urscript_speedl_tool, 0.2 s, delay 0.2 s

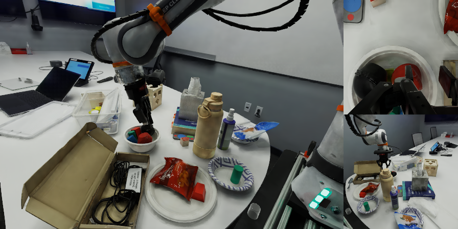R -61 309 540, 33 94 -3, -6 -1 -100, 38. Camera 444, 3 44 90, 100 -8 0

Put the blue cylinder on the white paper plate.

speedl(in_tool([-0.074, -0.029, 0.013, -0.06, -0.08, 0.10]), a=5)
rq_move(142)
